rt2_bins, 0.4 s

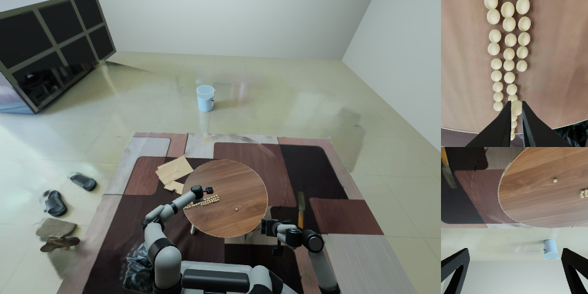R 278 -256 335, 57 -2 -82, 1 100 -2, 89. L 504 152 61, 2 -2 -100, -92 -39 -1, 10. Camera -82 5 1218, 69 1 -72, 6 -100 4

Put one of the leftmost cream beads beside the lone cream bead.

0 128 128 128 128 128 128 3 121 80 128 125 120 129 247
